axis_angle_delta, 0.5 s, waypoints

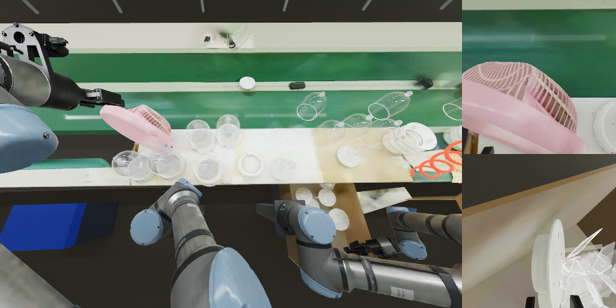R -225 -720 -229, -30 72 -63, 58 66 48, 28. L 370 373 418, 46 1 -89, 1 -100 -1, 88. Camera 87 7 766, 32 -1 -95, -2 -100 1

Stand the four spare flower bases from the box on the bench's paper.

right position: -2.2 6.1 -5.4; rotation: -0.58 -0.81 -0.01 2.6; gripper: 2.8
left position: 0.0 0.0 0.0
